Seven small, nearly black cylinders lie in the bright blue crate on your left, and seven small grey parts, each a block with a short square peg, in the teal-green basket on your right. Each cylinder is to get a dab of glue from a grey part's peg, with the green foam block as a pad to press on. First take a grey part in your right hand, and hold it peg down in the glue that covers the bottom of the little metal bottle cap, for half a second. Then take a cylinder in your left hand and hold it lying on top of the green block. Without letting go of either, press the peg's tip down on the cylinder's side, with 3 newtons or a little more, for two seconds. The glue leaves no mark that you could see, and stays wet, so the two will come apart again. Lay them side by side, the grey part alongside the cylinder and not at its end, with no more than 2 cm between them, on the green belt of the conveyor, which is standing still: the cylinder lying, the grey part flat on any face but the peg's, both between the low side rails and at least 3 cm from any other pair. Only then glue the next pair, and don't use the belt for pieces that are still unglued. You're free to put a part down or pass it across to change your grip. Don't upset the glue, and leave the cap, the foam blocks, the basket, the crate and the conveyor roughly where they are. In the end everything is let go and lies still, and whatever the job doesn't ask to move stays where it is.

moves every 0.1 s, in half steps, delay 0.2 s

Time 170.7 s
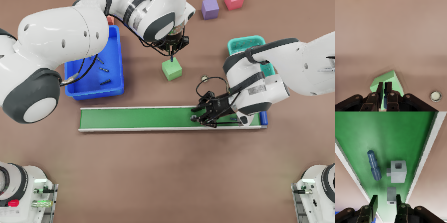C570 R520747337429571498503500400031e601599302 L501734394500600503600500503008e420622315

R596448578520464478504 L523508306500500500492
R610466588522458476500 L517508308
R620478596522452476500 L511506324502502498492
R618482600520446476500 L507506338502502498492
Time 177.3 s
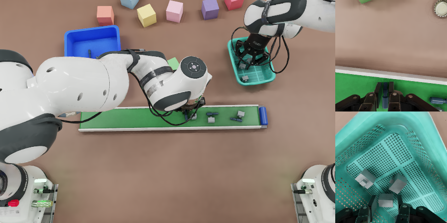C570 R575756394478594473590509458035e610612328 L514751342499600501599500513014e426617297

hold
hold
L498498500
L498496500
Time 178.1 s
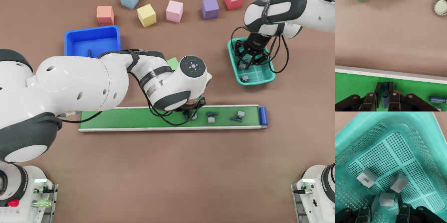C570 R574756394477593473590509458035e610612328 L514751341500600500599500513014e426617297

L476424500498490502500
L458408504498482502500
L412410522498456504500
L368420536498430504500
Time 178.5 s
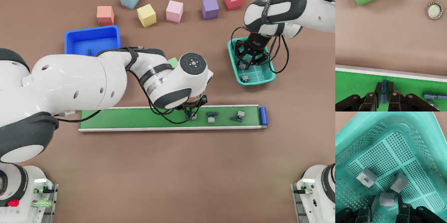C570 R574756394477593473590509458035e610612328 L515745343502600500599498514014e423614297

L324446545498408506500
L300466547498394506500
L292478547498386504500
L296484547498382500500
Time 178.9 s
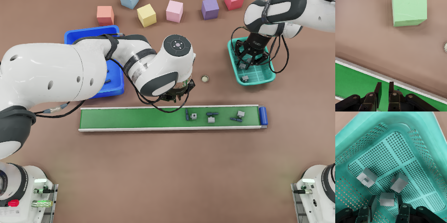C570 R574756394477593473590509458035e610612328 L498737352500600500586500551014e414606296

L302484545500382498500
L306484543500382498500
L310484541500382498500
L314484541500382496500
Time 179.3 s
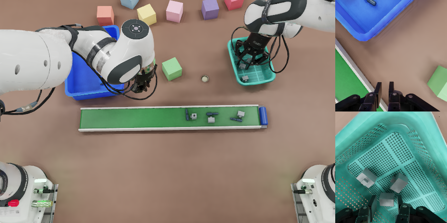C570 R574756394477593473590509458035e610612328 L469737364499600500543500590014e403599295

L324498537500388496500
L334512535500392496500
L370538522498414496500
L404560512498432496500
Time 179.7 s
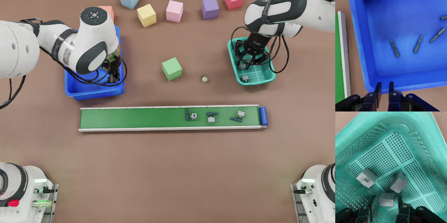C570 R574756394477593473590509458035e610612328 L441738374499600501486499599014e395596297

L446568498500458498500
L472574494500474502500
L490566492500486504500
L498556490500492504500e528522526
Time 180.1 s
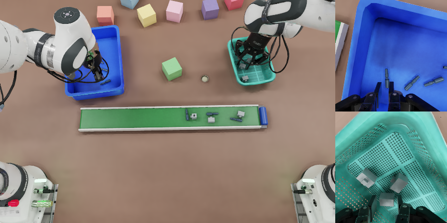C570 R574756394477593473590509458035e610612328 L429745376501600500461501592014e394597300

L498538494e516516520
L496522498
L496510500
hold
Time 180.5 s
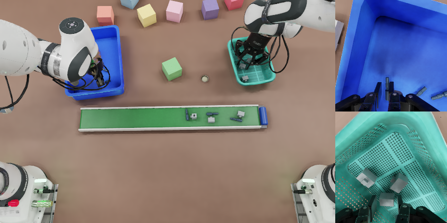C570 R574756394477593473590509458035e610612328 L428753375500600500460500591014e398600303

hold
hold
hold
R500502500500502500500
R500502500500506500500
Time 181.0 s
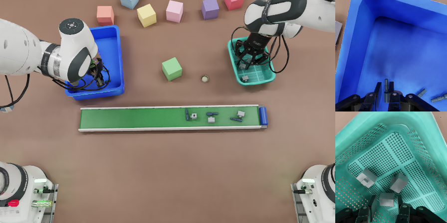C570 R574756394477593473590509458035e610612328 L428753375500600500459500591014e398600303

R500504498500510500500
R502504498500512498500
R502506496500510498465
R502506496500508496465
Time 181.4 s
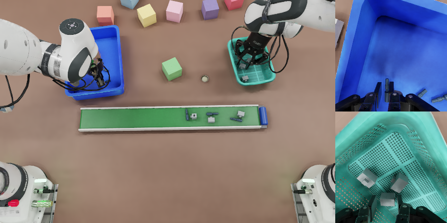C570 R574756394476593473589510456035e610612328 L428753375500600500458500591014e398600303

R502506494500508496466
R502506494500508496477
R502506494500508496477
R502506494502506496477
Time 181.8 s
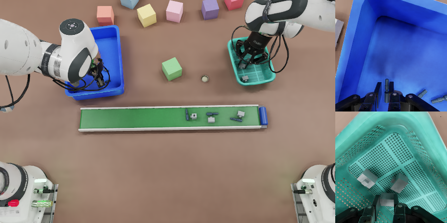C570 R574756394475593473589510455024e610612328 L428753375500600500457500590014e398600303

R504502494
R504498494
R504486494
R504472494
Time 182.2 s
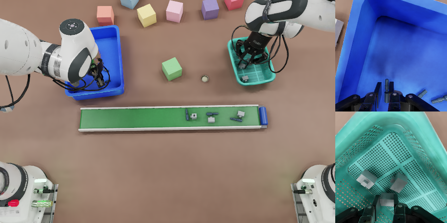C570 R574756394475593473588509453024e610612328 L428753375500600500457500590014e398600304

R502440494
R498408494
R478374490500502498490
R460350484500502496490
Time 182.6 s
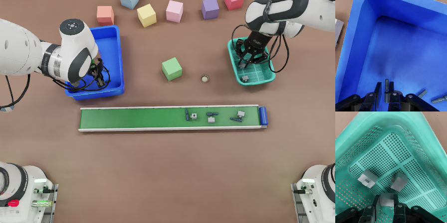C570 R574754395475593474587510452024e610611326 L428753375500600500457500590014e398600304

R418366478498506492490
R382390478498510490490
R348432477498514488490
R330466481498516488490
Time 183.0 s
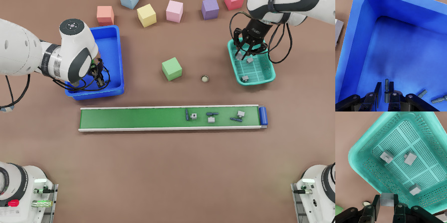C570 R565736394473593474584510447024e611604319 L428753375500600500457500590014e398600304

R322488485496516488490
R322502497496518488490
R322510507496518488490
R320516513498518488490
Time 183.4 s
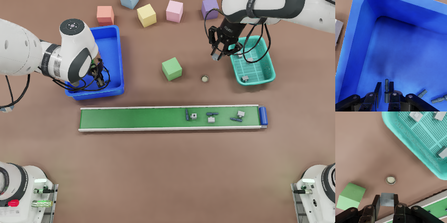C570 R535727388473593475578506438024e603605315 L428753375500600500458500591014e398600304

R336524515498516488490
R352532515498514488490
R396546516498510490490
R432556518500506492490
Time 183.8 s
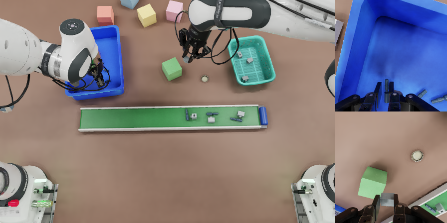C570 R512729386473593476571502430024e595612318 L428753375500600500458500591014e398600304

R468554518500502494490
R488544516
R494528516
R496514514
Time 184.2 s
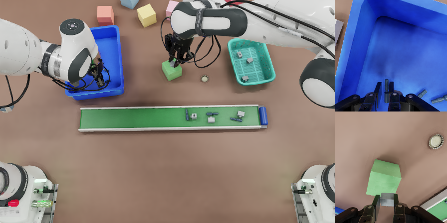C570 R502737386474593475568499427024e587620321 L428753375500600500458500591014e398600304

R494502512
R494498512
R494498512
R494498512
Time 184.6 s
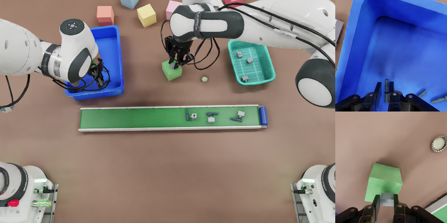C570 R502740387475593475568499427024e587622322 L428753375500600500458500591014e398600304

R494498512
R496498510
R496502506
R498504504
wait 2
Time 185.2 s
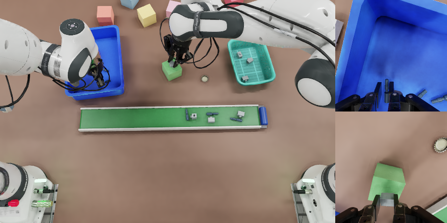C570 R501739388475594476569500427024e586622322 L428753375500600500458500591014e398600304

hold
hold
R502496498
R502496496
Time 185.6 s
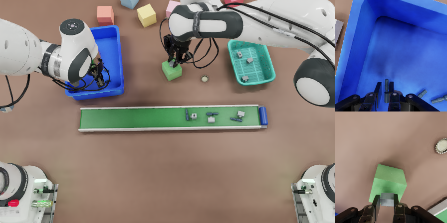C570 R501740388475594476569499427024e586623323 L428753375500600500458500591014e398600304

R502496496
R502498496
R502498496
R502498498
R502498498
R502498498
R502498498
R502498498
R502498498
R502498498
R502498498
R500498500
R500500500
R496504500
R494508502
R494512502
R492514502
R492516502
R492518502
R492518502500498500526
R494516504500498500526
R492516504502500500526
R492514504502500500518
R492514504502500500507
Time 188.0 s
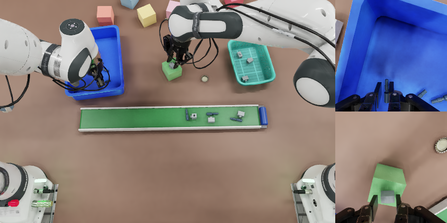C570 R501740388476594476569499428037e586623323 L428753375500600500458500591014e398600304

R492514506
R492510506
R492506508
R494502506
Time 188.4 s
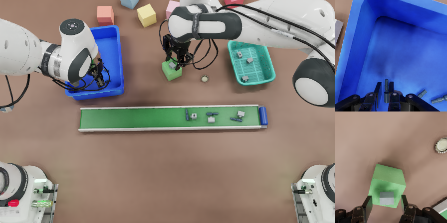C570 R501742388476594475569499428050e586624323 L428753375500600500458500591014e398600304

R498500504
hold
hold
R502496500
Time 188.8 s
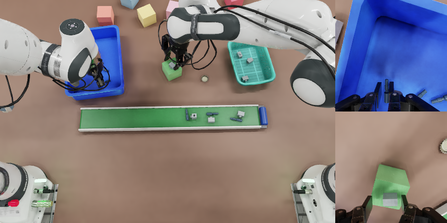C570 R500742388476594476569500428050e585625324 L428753375500600500458500591014e398600304

R504492500
R504480498496500502500
R506470496492500506500
R510464496478500520500
R512460494464500536500
R512466494454498548500
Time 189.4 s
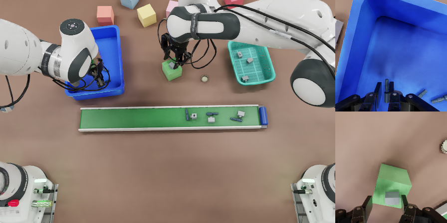C570 R499741389475594475569500427050e587625325 L428753375500600500458500591014e399600303

R512476500450498556500
R502492502460498546500
R490506500472498538500
R478512496484498526500
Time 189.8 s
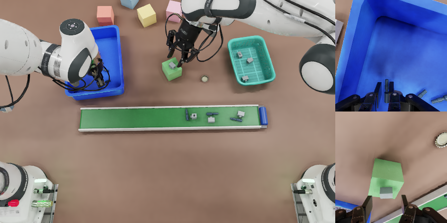C570 R504738389457579457568497427050e593627332 L428753375500600500458500591014e399600303

R472512488490496518500
R474504486494496514500
R480500490496496514500
R486496492496498512500
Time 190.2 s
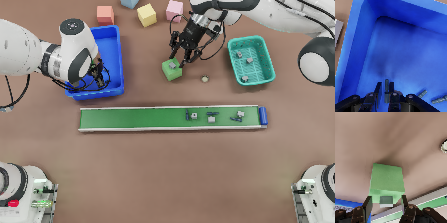C570 R504742389453575453568497427050e595632336 L428753375500600500458500591014e399600303

R490496494496498512500
R490494494496498512500
R488492494498498512500
R488490494498498512500
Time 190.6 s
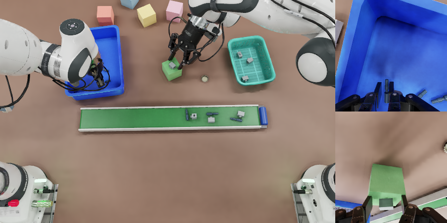C570 R503743389453574452569496427050e595633337 L428753375500600500458500591014e399600303

R488490496498498512500
R488490496498498512500
R488490496498498512500
R492492496496500510500
R496494496496500508500
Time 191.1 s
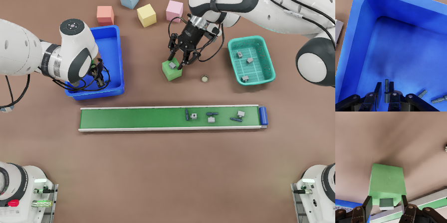C570 R502743389452573452569498428050e595634337 L428753375500600500458500591014e399600303

R500496496
R502496498
hold
hold
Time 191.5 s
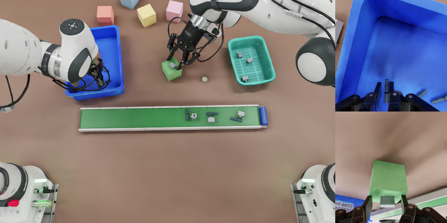C570 R502743388449571451569499428050e595634337 L428753375500600500458500591014e399600303

hold
hold
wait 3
R500500500500500498460
R500500500500500498460 L500502502500498498500
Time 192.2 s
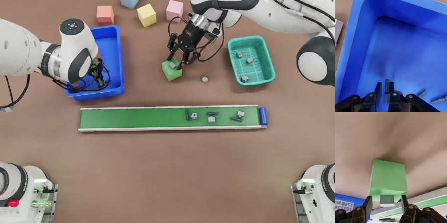C570 R501742388449570450569499428050e595634337 L428753375500600500458500591014e399600303

R502500500500500498460 L500506502
R500500500502500498466 L498510504500496498500
R500500500502500498477 L498514504
R500498500502500498477 L500518504500494498500
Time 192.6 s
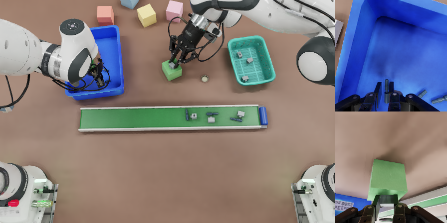C570 R501742388449570450569499428023e595634337 L428753375500600500458500591014e399600303

R502490500502500498477 L500520504
R502482500 L500522504
R508468498506498492490 L502522504
R514454496512496486490 L502522504
